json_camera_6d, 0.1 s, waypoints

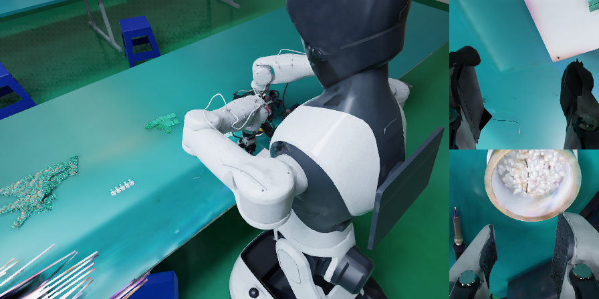R 161 -170 1319, 1 65 76, -1 -76 65, 40. L 97 12 1196, -3 65 76, 38 71 -59, 52. Camera 999, 0 -65 -76
{"right": {"position": [0.161, -0.170, 1.319], "rotation": [-1.000, 0.009, 0.001, -0.006, -0.759, 0.651], "gripper": 0.040}, "left": {"position": [0.097, 0.012, 1.196], "rotation": [0.925, -0.268, 0.269, 0.378, 0.715, -0.589], "gripper": 0.052}}

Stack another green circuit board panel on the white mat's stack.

{"right": {"position": [0.162, -0.170, 1.319], "rotation": [-1.000, 0.006, 0.000, -0.004, -0.760, 0.649], "gripper": 0.040}, "left": {"position": [0.048, 0.006, 1.207], "rotation": [0.982, -0.099, 0.158, 0.178, 0.759, -0.626], "gripper": 0.053}}
